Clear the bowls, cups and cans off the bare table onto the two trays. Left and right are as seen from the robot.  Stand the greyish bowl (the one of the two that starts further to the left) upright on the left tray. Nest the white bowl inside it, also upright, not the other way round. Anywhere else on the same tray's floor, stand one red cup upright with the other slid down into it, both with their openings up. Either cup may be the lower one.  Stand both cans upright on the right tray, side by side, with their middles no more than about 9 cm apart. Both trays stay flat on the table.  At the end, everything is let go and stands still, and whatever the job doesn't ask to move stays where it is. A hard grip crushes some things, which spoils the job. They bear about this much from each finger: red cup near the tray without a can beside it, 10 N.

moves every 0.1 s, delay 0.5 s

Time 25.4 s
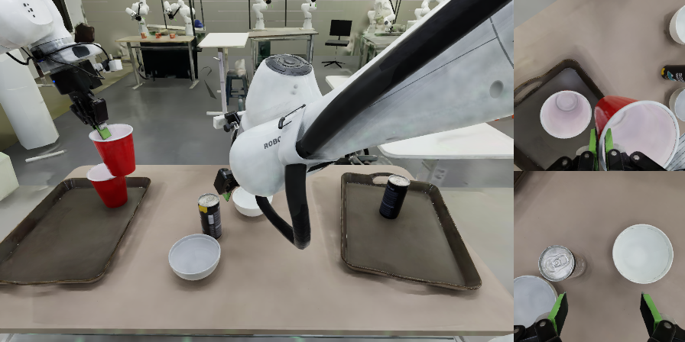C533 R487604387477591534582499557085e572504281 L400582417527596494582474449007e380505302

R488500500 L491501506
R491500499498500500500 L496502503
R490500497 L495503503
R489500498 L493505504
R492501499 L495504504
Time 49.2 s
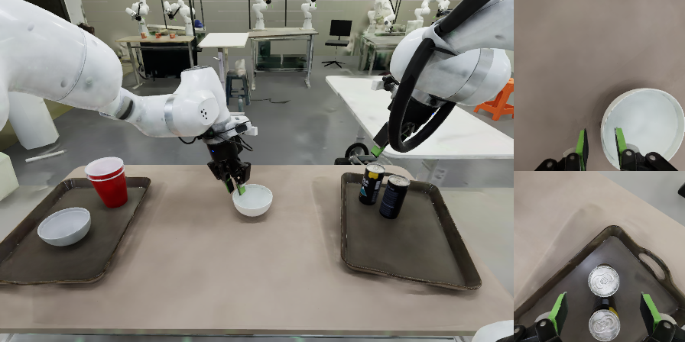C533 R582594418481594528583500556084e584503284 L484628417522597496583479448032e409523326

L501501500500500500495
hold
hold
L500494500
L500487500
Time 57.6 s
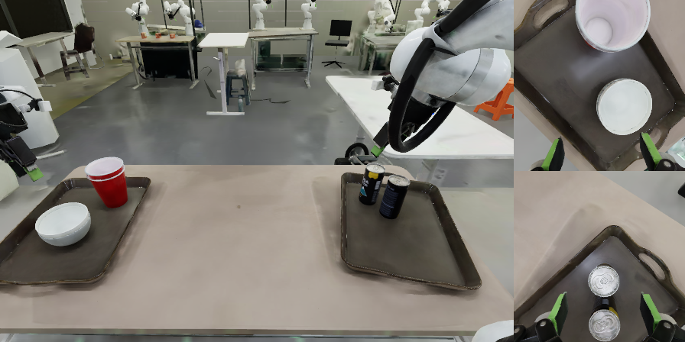C533 R583594418481594528583500556084e584503284 L364600393523597496583478448086e372502283

hold
hold
hold
hold
hold
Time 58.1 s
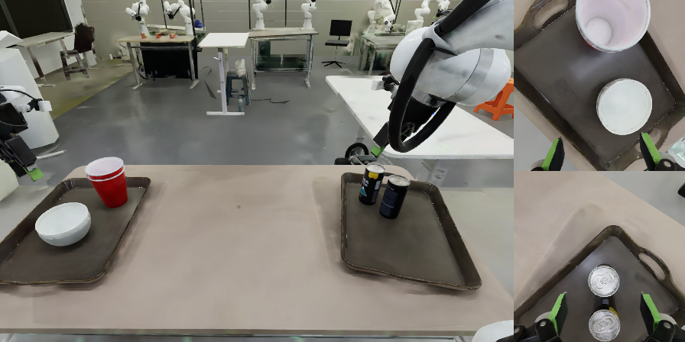C533 R583594418481594528583500556084e584503284 L364600393523597496583478448086e372502283

hold
hold
hold
hold
hold
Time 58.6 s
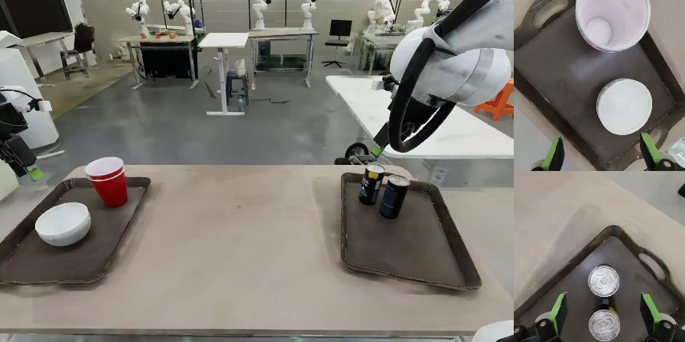C533 R583594418481594528583500556084e584503284 L364600393523597496583478448086e372502283

done
